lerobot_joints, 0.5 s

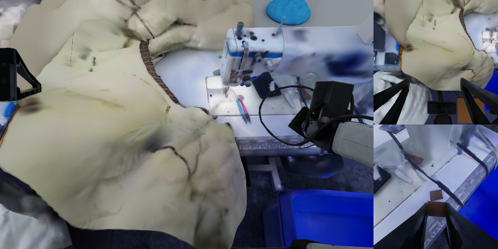R joints -14 90 39 -2 19 24, 338 -371 45, 47 -46 -75, -70 -72 0, 35. L joints 13 77 99 -85 5 10, 272 278 311, 48 1 -88, 2 -100 0, 98. Camera 62 -7 546, 50 -1 -87, -2 -100 0
{"right_j1.pos": -14.1, "right_j2.pos": 90.0, "right_j3.pos": 39.4, "right_j4.pos": -2.5, "right_j5.pos": 19.3, "right_j6.pos": 23.6, "right_grip.pos": 36, "left_j1.pos": 13.3, "left_j2.pos": 76.7, "left_j3.pos": 99.2, "left_j4.pos": -84.5, "left_j5.pos": 5.4, "left_j6.pos": 10.5, "left_grip.pos": 100}

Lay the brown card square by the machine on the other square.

{"right_j1.pos": -16.8, "right_j2.pos": 97.5, "right_j3.pos": 43.7, "right_j4.pos": 0.5, "right_j5.pos": 17.4, "right_j6.pos": 20.8, "right_grip.pos": 32, "left_j1.pos": 13.3, "left_j2.pos": 76.7, "left_j3.pos": 99.2, "left_j4.pos": -84.5, "left_j5.pos": 5.4, "left_j6.pos": 10.5, "left_grip.pos": 100}
